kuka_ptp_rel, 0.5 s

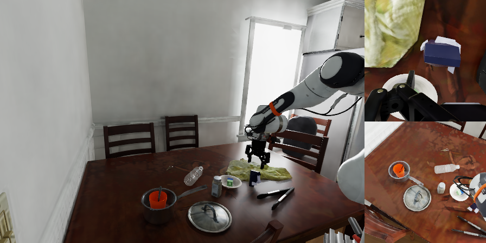R joints -74 32 28 -109 -15 136 -103, 431 -462 134, 2 1 -100, -91 41 -1, 86. Camera 182 574 601, 59 -78 -22, -79 -61 3

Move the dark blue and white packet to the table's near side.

PTP_REL {A1 1.56, A2 3.57, A3 -2.10, A4 0.01, A5 -1.80, A6 3.50, A7 1.34}
GRIP(86.3)
